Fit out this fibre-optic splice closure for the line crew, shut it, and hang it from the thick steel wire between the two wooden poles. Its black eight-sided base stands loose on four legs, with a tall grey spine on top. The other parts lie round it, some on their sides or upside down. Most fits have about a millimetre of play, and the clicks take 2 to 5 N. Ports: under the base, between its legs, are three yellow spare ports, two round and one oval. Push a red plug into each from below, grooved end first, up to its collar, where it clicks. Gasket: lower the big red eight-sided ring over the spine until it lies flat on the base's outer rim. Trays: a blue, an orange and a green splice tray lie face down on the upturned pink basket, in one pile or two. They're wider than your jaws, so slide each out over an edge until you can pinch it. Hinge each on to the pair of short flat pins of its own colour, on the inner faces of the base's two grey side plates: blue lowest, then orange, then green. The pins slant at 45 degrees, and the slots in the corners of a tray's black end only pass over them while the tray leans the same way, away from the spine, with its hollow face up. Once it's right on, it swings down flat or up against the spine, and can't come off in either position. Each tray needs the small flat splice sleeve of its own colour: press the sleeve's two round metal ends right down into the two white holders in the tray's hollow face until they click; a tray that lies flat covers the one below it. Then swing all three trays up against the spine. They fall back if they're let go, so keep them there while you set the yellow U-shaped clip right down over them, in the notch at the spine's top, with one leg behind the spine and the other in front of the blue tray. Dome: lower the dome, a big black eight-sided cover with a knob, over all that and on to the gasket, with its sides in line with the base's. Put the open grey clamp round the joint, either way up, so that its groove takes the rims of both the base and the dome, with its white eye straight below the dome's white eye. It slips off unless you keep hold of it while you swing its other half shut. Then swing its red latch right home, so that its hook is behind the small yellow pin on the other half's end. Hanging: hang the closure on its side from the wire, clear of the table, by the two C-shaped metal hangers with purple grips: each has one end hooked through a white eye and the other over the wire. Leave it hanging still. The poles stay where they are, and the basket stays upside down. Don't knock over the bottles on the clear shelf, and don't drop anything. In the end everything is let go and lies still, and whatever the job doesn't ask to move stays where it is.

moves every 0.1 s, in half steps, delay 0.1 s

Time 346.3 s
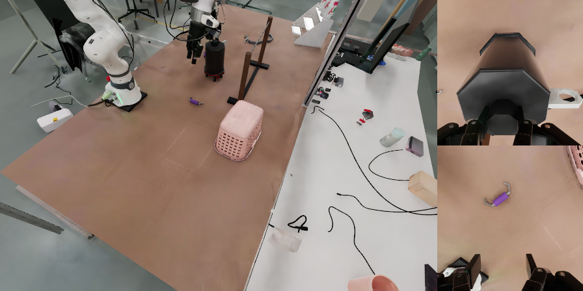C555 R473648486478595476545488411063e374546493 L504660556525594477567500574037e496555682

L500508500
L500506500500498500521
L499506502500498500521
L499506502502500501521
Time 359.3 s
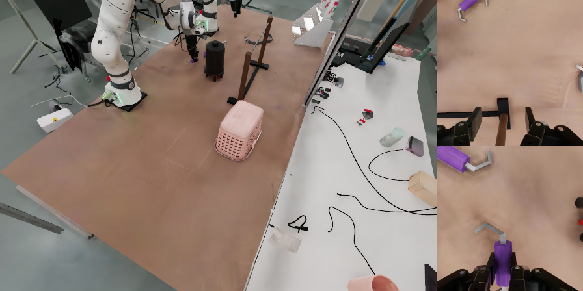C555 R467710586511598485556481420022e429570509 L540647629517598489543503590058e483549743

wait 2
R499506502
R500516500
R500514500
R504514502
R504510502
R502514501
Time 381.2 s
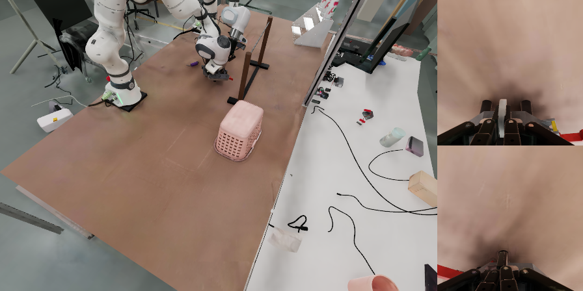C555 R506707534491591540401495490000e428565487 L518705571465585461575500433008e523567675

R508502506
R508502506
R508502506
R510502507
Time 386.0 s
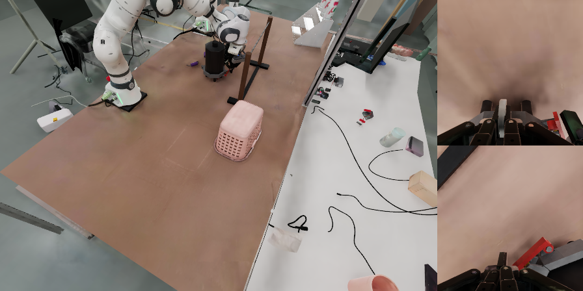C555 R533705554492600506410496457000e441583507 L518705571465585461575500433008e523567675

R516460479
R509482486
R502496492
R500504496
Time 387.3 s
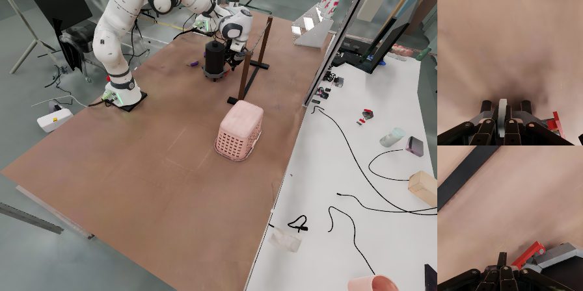C555 R534699548492600505410495457000e439580505 L518705571465585461574500433014e523567675

R459480437 L502500501500500500506
R463484443496500498500
R463484438
R461482438499502497500
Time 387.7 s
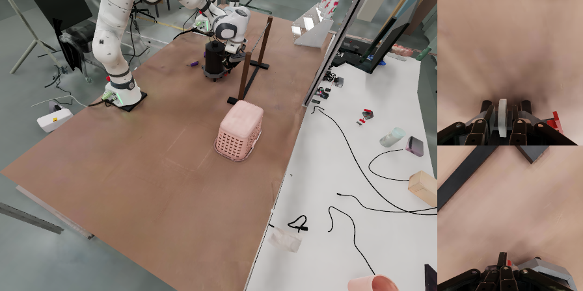C555 R527695535493600503409495459000e432570500 L518705571464585461574500433025e523567675

R459482441
R458482443500502496500
R457480445 L506486507
R453478445502500496500 L511472514
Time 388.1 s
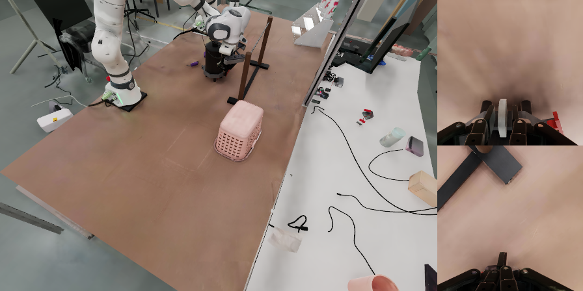C555 R519691523495600503408496460000e424562496 L518705572464585461574500433025e523567676

R454478448504500497500 L516460518
R457476445 L509464524500504500500
R457474445503500499500 L503470526501510498500
R459472446504498500500 L502470529503514499500
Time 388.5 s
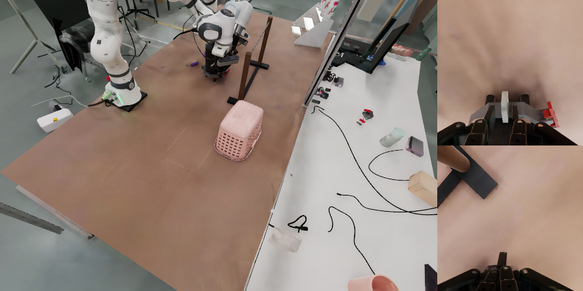C555 R511686511496600504408498460000e414556492 L520698575464585461573500431025e520562680

R464468446503496504500 L495476531502518501505
R469466444501496507500 L487486532502522501505
R474462446500496509500 L483496532501524498500
R482478467499496506500 L479492535501530498500
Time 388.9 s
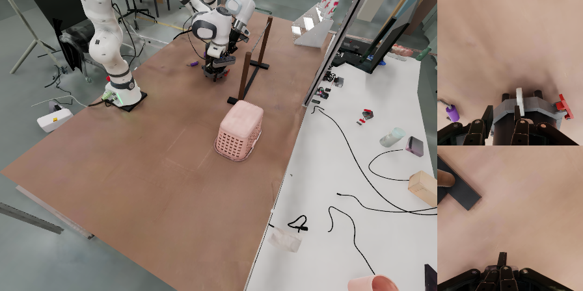C555 R504680500493600506409497458000e406552488 L519694581459585468562500421030e518559685

R492492489 L478486543501536498500
R497504505 L480488548503538499500
L480490548504538497500
L477492549504538497500
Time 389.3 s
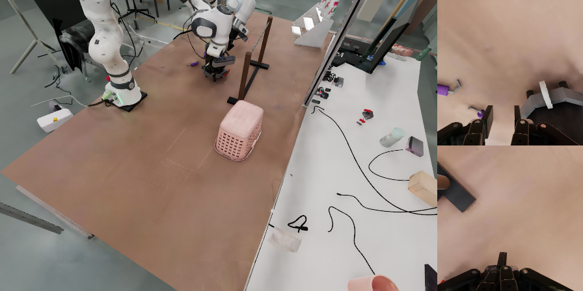C555 R503678498491599506410495457000e405551488 L515692589454586478542500409030e516557687

L479492550504536497500
L481494551505536498500
L483496551505538498500
L483498550505538498500
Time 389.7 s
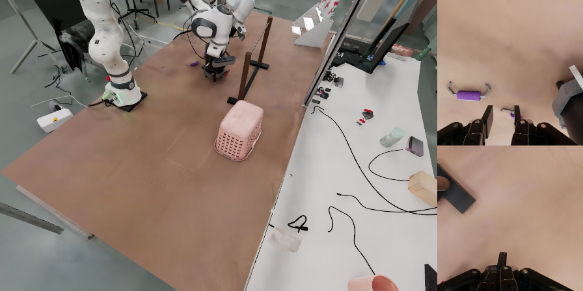C555 R503678497491599506410495457000e405551487 L509691601451587496512502401030e514555689

L482498547504536497500
L481500546506536496500
L479502545506536496500
L480504539506538496500
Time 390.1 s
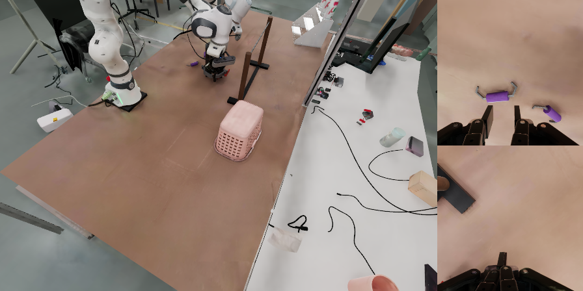C555 R503678497491599505410495457000e405551487 L505691611453588513484506401030e512554690

L480506537506538496500
L479510535508536497500
L479512530508536497500
L482514525509536495500
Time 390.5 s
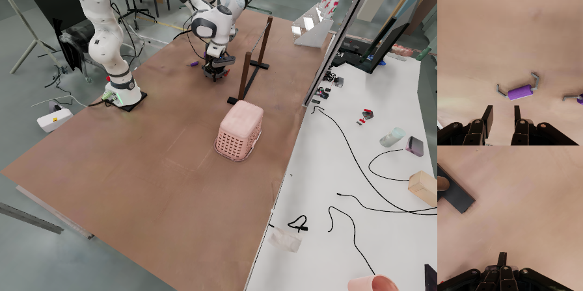C555 R503678497491599505410495457000e405551487 L500692619461587529458511410030e510555688

L482512520510536493500
L478514514511536494500
L478516510511536496500
L479518503511536496500
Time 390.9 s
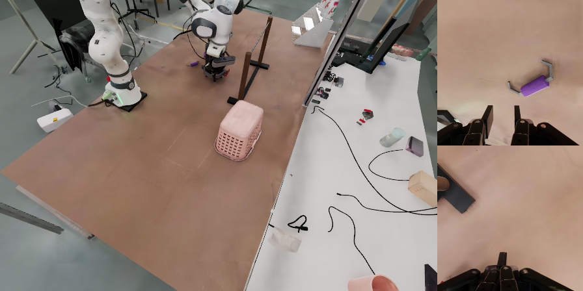C555 R503678497491599505410495457000e405551487 L496695624474586544436519426030e510557683

L479516501511536494500
L478514496512534493500
L477516492513534491500
L478516485513534491500
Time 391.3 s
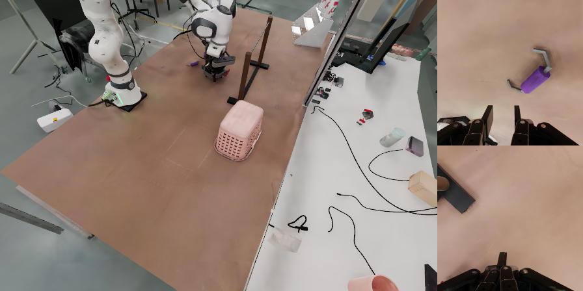C555 R503678497491599505410495457000e405551487 L491698625491582556420527447030e509562675

L478514481513534491500
L481510475513530491500
L486508478511526492500
L490506480510520493500
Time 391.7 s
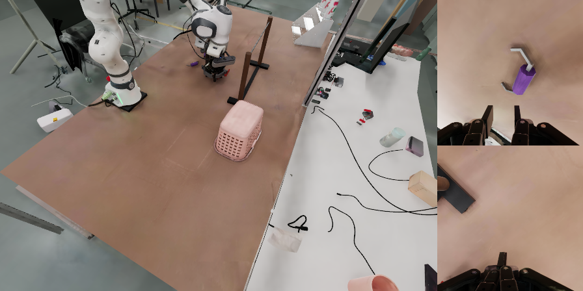C555 R503678497491599505410495457000e405551487 L487701622510577564412536471030e507570665

L496504489504510497500
L496502489504508497500
L496504489504510497500
L491506487507514494500
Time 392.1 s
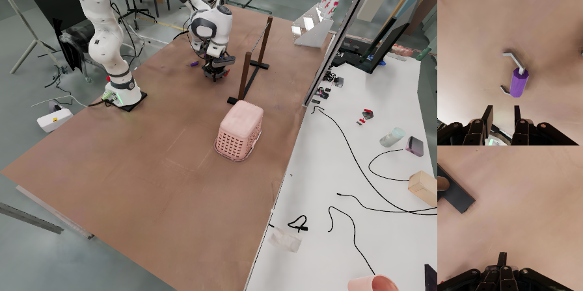C555 R503678497491599505410495457000e405551487 L486702620518574565410539480030e504574660

L487508485507514494500
L492504485506514496500
L496502489503508499500
L500500496
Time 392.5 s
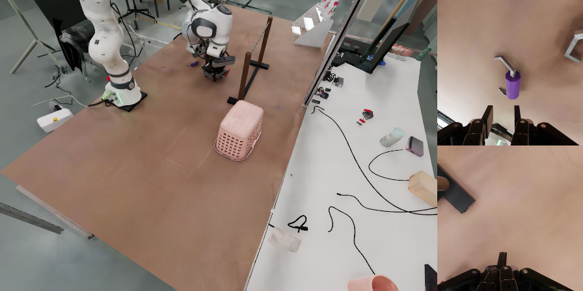C555 R503678497491599505410495457000e405551487 L483703618526570566410542491030e501578656

hold
hold
hold
hold
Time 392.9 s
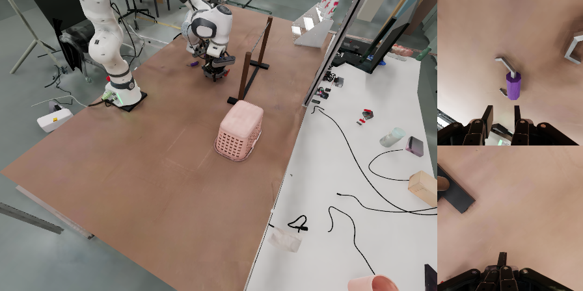C555 R503678497491599505410495457000e405551487 L484703617527570566410543491030e501579656

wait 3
L499522502
L501544503498500499500
L505552509
L506540511
L507520512
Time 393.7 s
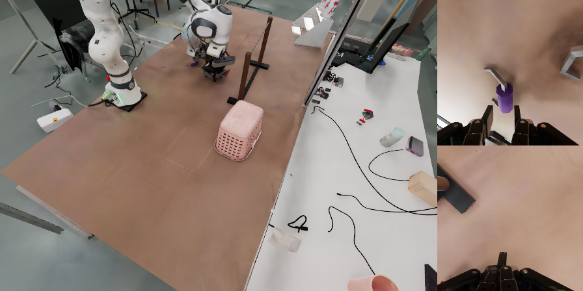C555 R503678497491599505410495457000e405551487 L484711619527570566410543491030e501582654

L507514510
L507512510
L505508504
L503504504
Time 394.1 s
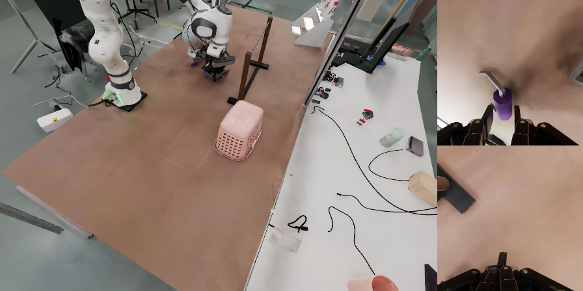C555 R503678497491599505410495457000e405551487 L485713621527570566410543491030e502582654

L503504504
L503504504500502500470
L502502501500502500470
L501500498498500499474
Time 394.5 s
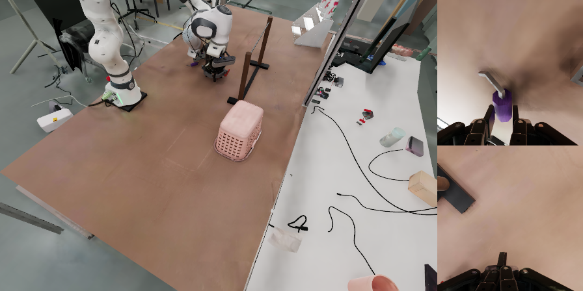C555 R503678497491599505410495457000e405551487 L485714622527570566410543491024e502582654

L501500498498500499479
L503500499500500500479
L502500501500500500479
hold
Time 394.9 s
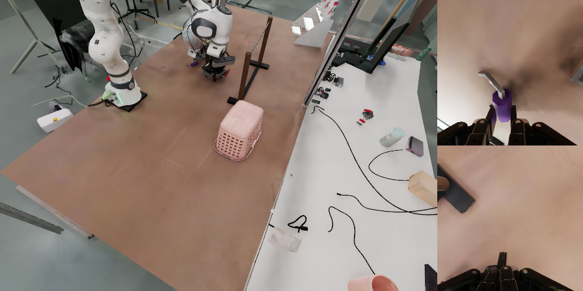C555 R503678497491599505410495457000e405551487 L485714622527571565410543491022e502581654

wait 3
L505470498497500501490
L510440498496500500490
L542416495481502498490
L569418495470504497490
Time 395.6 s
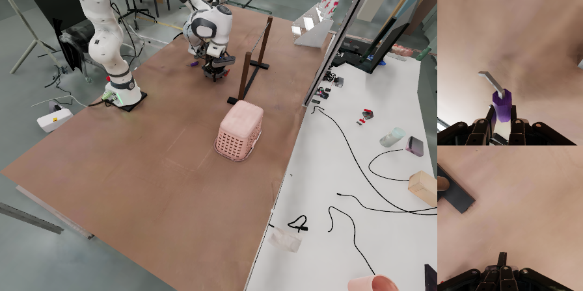C555 R503678497491599505410495457000e405551487 L487706620528573563410543489022e502576659

L585426498463504498490
L587428499463502498490
L581428492461504497490
L581428492461506497490
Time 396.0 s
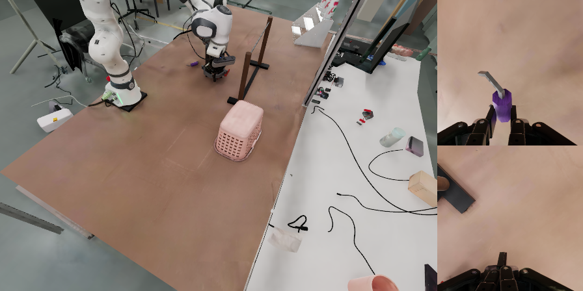C555 R503678497491599505410495457000e405551487 L504690618530586541411541480022e501557681

L580428489461504497490
L579428486461504497490
L576426478461504497490
L572426474461504497490
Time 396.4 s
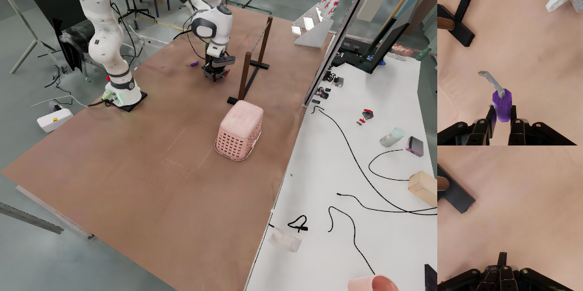C555 R503678497491599505410495457000e405551487 L521674614534593514412537471021e493547704

L569426466461504497490
L567426461461504497490
L562428456461504497490
L560426451461504497490
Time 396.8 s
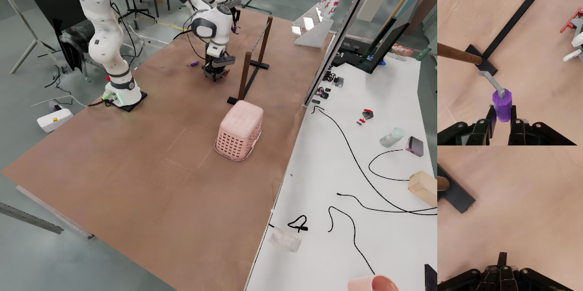C555 R503678497491599505410495457000e405551487 L536657605537592486412530464021e486546718

L555426444461504497490
L553426439462504496490
L551426433464504496490
L550426431464504496490
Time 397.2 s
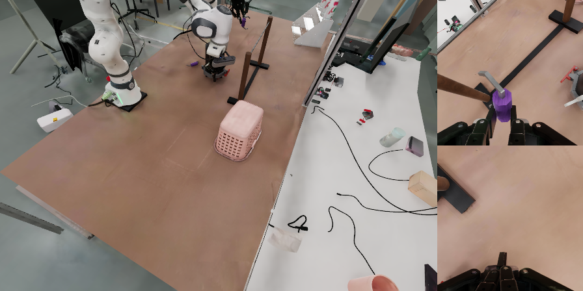C555 R503678497491599505410495457000e405551487 L548641593538583460411521459021e485545721

L550426426461504497490
L550428426461504497490
L551428429462504496490
L550426426462504496490
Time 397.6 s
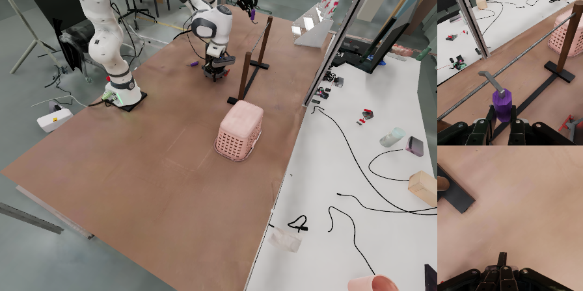C555 R503678497491599505410495457000e405551487 L558625578539568437411511456021e490545717

L527458455478502499490
L509492486
L495502502
L499496502
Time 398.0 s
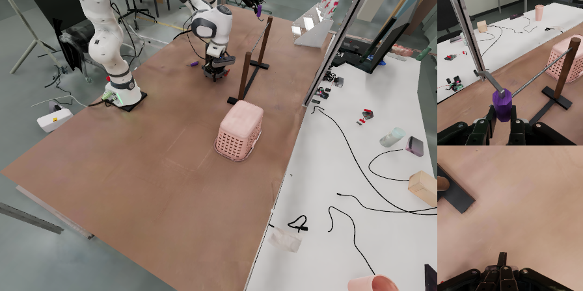C555 R503678497491599505410495457000e405551487 L563618571538559429410506457021e495546712

L504502502
hold
hold
hold
R471476529499494497540
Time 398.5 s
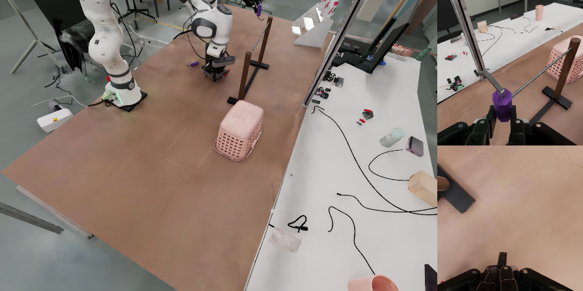C555 R503678497491599505410495457000e403551488 L563617571539559429410506456021e494546712

R441452556498488495540
R417434574496484494540
R420438568495484496540
R443456555494478499538
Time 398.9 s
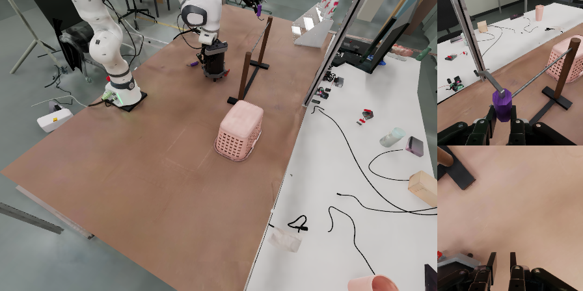C555 R491668509495600503414497449027e390547489 L563617571539559429410506456021e494546712

R458464551491472500528
R475476535494478499518
R482480529492476498508
R484480530489468499500
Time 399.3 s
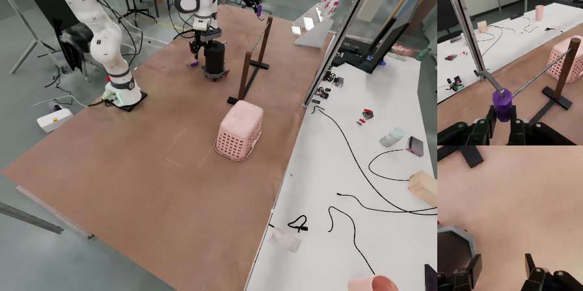C555 R483661518496600497425495435060e380546490 L563617571539559429410506456021e494546712

R484480539485464500500
R489478537485464500500
R494484526487464500500
R495486529487464500500
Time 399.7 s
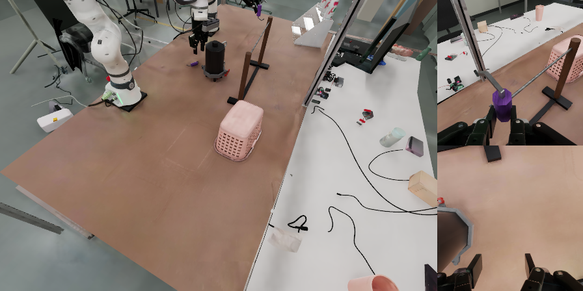C555 R480657525499599486444488418060e378546491 L563617571539559429410506456021e494546712

R498488528486464502500
R500490529486464502500
R503490526486464502500
R504492524485464500500
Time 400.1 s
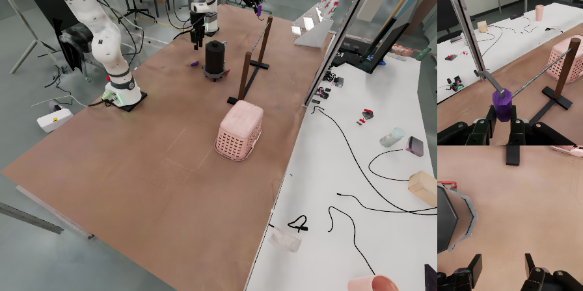C555 R480655531504597477469479407060e378546493 L563617571539559429410506456021e494546712

R502492523485464500500
R504492524487464500500
R505492522486464502500
R507492523486464502500
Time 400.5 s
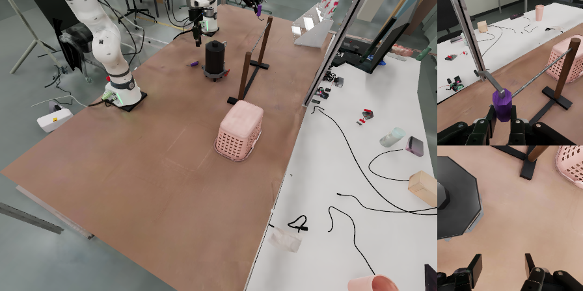C555 R480653536512594469494469405060e379547494 L563617571539559429410506456021e494546712

R504494524485464500500
R505492522487464500500
R504492524487464500500
R507494523487464500500
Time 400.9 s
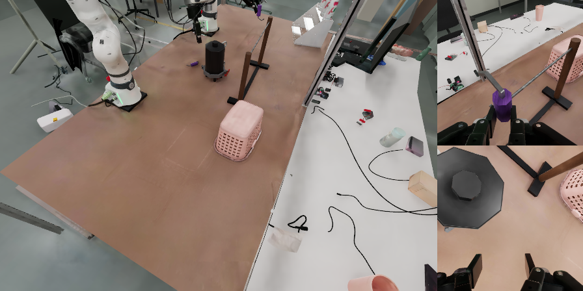C555 R481651541521591463520459411060e379547496 L563617571539559429410506456021e494546712

R506494525485464500500
R506494525487464500500
R505494522487468500500
R506496516489472499500
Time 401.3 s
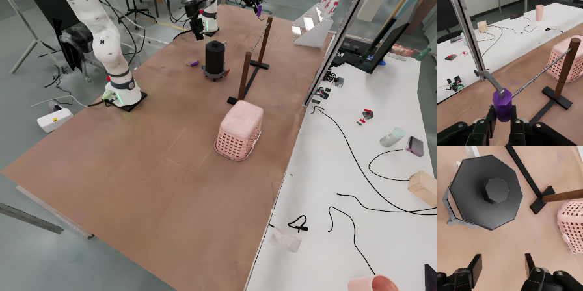C555 R482650546531587461542450424060e379547497 L563617571539559429410506456021e494546712

R502498514491478500500
R502498514493480501500
R503494512491478500500
R504494515492478498500
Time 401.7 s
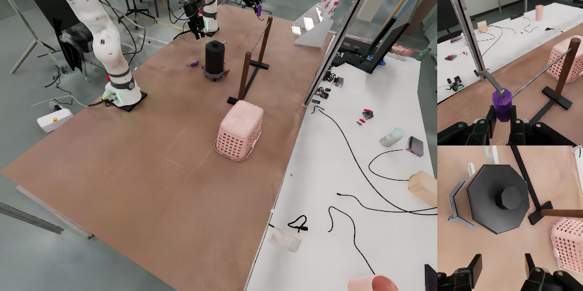C555 R482649548537584461553446434060e379547497 L563617571539559429410506456021e494546712

R502496510494484499500
R500498504497494501500e506500492
R502500501
hold
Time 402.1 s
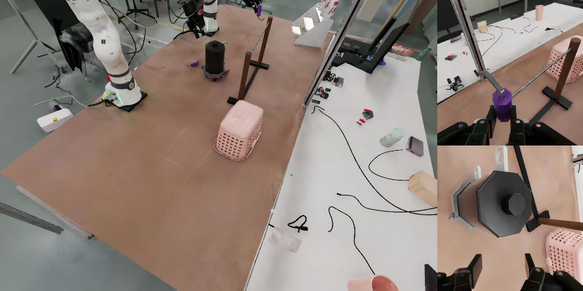C555 R483648550542582462560443443060e378547497 L563617571539559429410506456021e494546712

hold
hold
hold
hold
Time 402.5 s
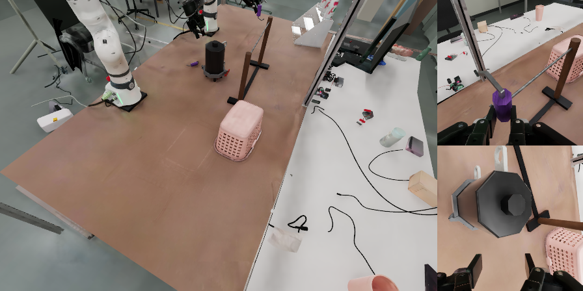C555 R483649551542582462560443443060e379547496 L563617571539559429410506456021e494546712

hold
hold
hold
R500502500499496502500e500500500
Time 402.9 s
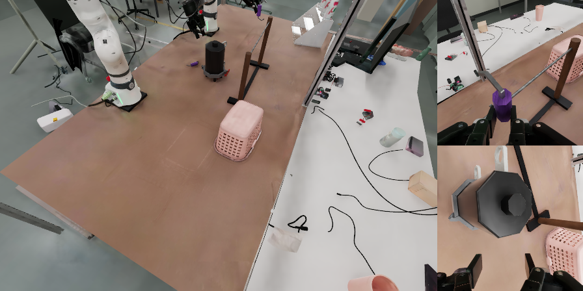C555 R483649551542582462560443443060e379547496 L563617571539559429410506456021e494546712

R502504501494490504500e506500501
R505508503486480507500e516502503
R509512504477470511500e529502509
R512514508469464514500e535504514
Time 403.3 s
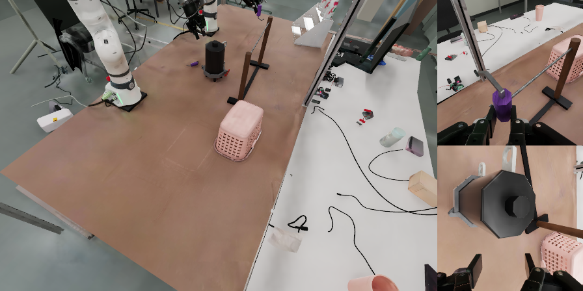C555 R483650551543581460568442455060e381547497 L563617571539559429410506456021e494546712

R516514508464460516500e539508520
R520516509458456518500e540510528
R523516508455452521500e538512531
R526514510450452521500e536514537
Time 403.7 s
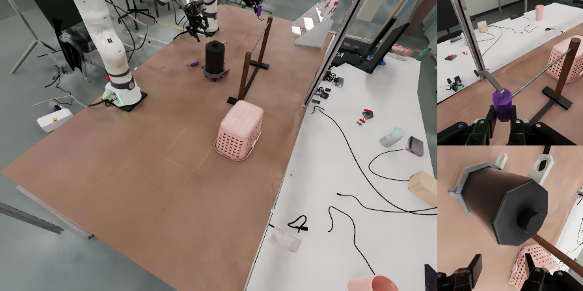C555 R487653552547574452583445495060e389549502 L563617571539559429410506456021e494546712

R527512513447452519500e532518544
R528508515444454516500e525520549
R530502516447458515500e518520551
R530498516447462515500e514520546
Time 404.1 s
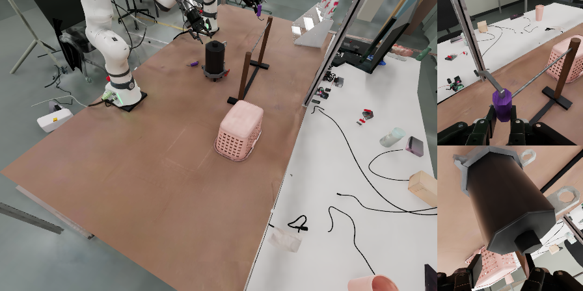C555 R492656555556560443583465544060e395552511 L563617571539559429410506456021e494546712

R528492520450466512500e508520544
R521492521456472508500e506518540
R516490518464478507500e500514533
R514490513473486505500e498510523
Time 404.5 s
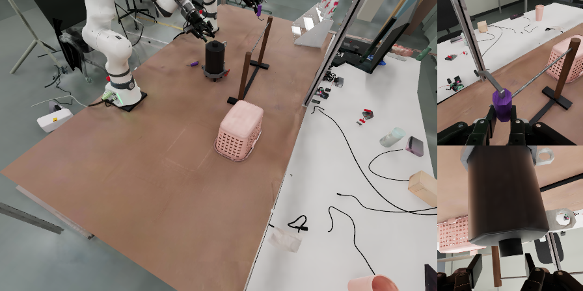C555 R497655559566544439571491570060e397556519 L563617571539559429410506456021e494546712

R510494507485492504500e499506513
R503498504495496502500e500502504
hold
hold
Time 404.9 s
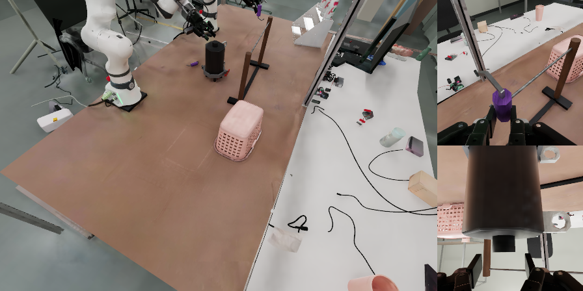C555 R499654561568539438567500574060e397558522 L563617571539559429410506456021e494546712

hold
hold
hold
hold
hold
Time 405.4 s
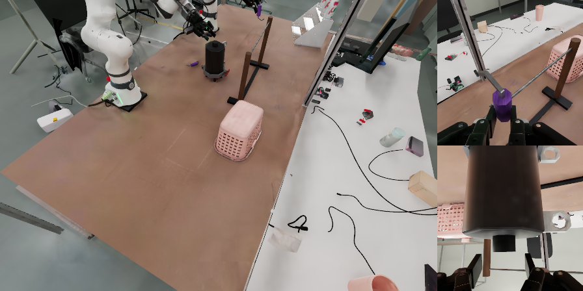C555 R499654561568539439567500574060e397558522 L563617571539559429410506456021e494546712

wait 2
R506512492
R512524484
R518528480
R521522483
R518512489
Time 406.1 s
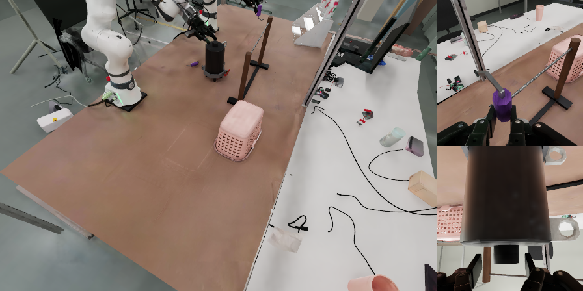C555 R501658557568540439567500574060e398558522 L563617571539559429410506456021e494546712

R518510486
R514508489
R512508493
R508504497
